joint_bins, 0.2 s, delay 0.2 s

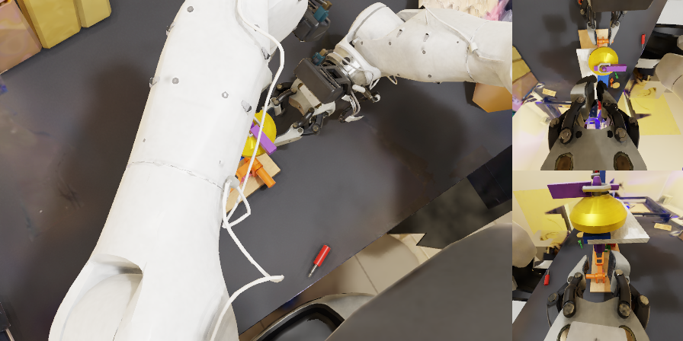R joints 1 -53 -46 -56 -54 -47 -75, 439 -133 163, -7 99 -10, 100 7 -1, 35. L joints -35 -111 34 -37 -46 -38 -85, 455 -100 315, 0 3 -100, -100 -7 0, 0. Camera 208 46 1001, 22 -15 -96, -56 -83 0

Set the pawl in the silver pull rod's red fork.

128 129 127 129 126 128 126 75 128 128 128 128 128 128 128 0
